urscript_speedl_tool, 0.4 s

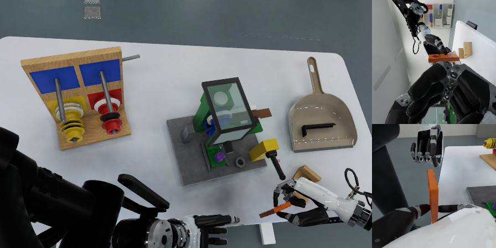R 327 627 78, -90 36 -25, -25 7 97, 9, tips -33 104 192, -38 142 212, -44 110 161, -64 116 153, -85 122 146. L 220 591 53, 92 0 40, 0 100 0, 0, tips 41 119 192, 43 156 203, 46 120 151, 68 124 144, 89 128 137. Camera 762, 16 90 40, 98 -18 0

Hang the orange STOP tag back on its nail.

speedl(in_tool([0.051, 0.009, 0.050, -0.09, 0.01, -0.04]), a=5) # right
rq_move(255) # right
set_thumb([0.000, 0.000, 0.000]) # right
set_index([0.000, 0.000, 0.000]) # right
set_middle([0.000, 0.000, 0.000]) # right
set_ring([0.000, 0.000, 0.000]) # right
set_little([0.000, 0.000, 0.000]) # right
speedl(in_tool([0.000, 0.000, 0.000, 0.00, 0.00, 0.00]), a=5) # left
rq_move(255) # left
set_thumb([0.000, 0.000, 0.000]) # left
set_index([0.000, 0.000, 0.000]) # left
set_middle([0.000, 0.000, 0.000]) # left
set_ring([0.000, 0.000, 0.000]) # left
set_little([0.000, 0.000, 0.000]) # left
